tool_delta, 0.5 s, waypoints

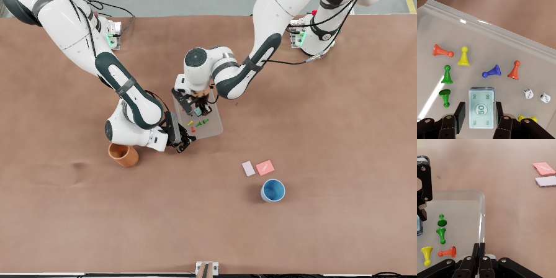R -84 1006 375, 72 67 17, 23 0 -97, 4. L -51 1011 514, -1 100 0, -56 0 83, 45. Camera 1037, -2 94 35, 100 2 0

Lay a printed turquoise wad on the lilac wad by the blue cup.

R500500500501500500496 L499501499500499500501
